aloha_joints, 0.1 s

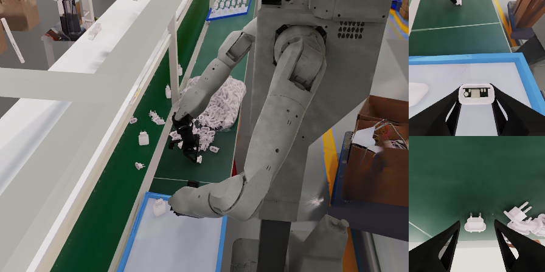R joints -42 -47 91 79 -131 -46 -50, 388 -264 23, -29 -1 -96, 1 -100 1, 67. L joints 29 52 -83 -88 13 -3 35, 342 133 55, -9 -66 -75, -99 15 -1, 49. Torso joints -115. Base. Head 0 60. Camera 130 1456 1328, 10 -82 -56, -99 -12 0
[0.506, 0.911, -1.443, -1.541, 0.223, -0.052, 0.613, 0.54, -0.738, -0.812, 1.597, 1.376, -2.283, -0.798, -0.871, 0.75, -0.115, 0.000, 0.000, 0.000, 0.000, 1.048]

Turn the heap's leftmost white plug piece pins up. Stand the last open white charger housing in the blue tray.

[0.506, 0.911, -1.443, -1.541, 0.223, -0.052, 0.613, 0.38, -0.738, -0.812, 1.597, 1.376, -2.283, -0.798, -0.871, 0.75, -0.115, 0.000, 0.000, 0.000, 0.000, 1.048]
